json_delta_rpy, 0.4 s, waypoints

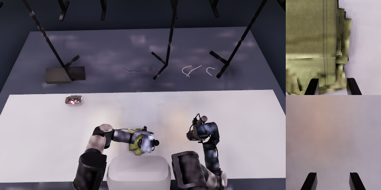R 255 -366 157, 12 1 -99, -2 -100 -1, 45. L 249 -38 50, 23 2 -97, 12 -99 1, 39. Camera -122 -25 1336, 53 1 -85, -1 -100 -1

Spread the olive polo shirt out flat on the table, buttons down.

{"left": {"position": {"x": -0.2, "y": 0.1, "z": -5.3}, "rotation": {"roll": 0.1, "pitch": 0.1, "yaw": 0.0}, "grip": 0.86}}
